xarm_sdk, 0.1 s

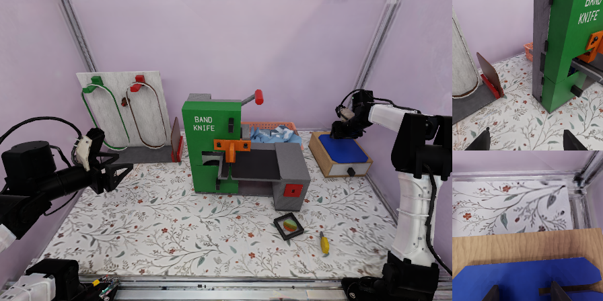R 574 -461 103, 60 3 -80, 3 -100 -1, 44. L 252 293 252, 76 -59 -26, -62 -79 -1, 66. Camera -174 6 647, 77 1 -64, 0 -100 -1
right.set_servo_cartesian([574.1, -460.6, 102.8, -179.3, -37.0, 1.4])
right.set_gripper_position(399)
left.set_servo_cartesian([252.1, 292.5, 251.7, -177.2, -75.0, -40.6])
left.set_gripper_position(598)

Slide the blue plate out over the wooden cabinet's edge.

right.set_servo_cartesian([606.8, -457.2, 110.7, -180.7, -36.8, 3.1])
right.set_gripper_position(396)
left.set_servo_cartesian([252.0, 292.4, 251.8, -176.8, -75.0, -41.0])
left.set_gripper_position(592)
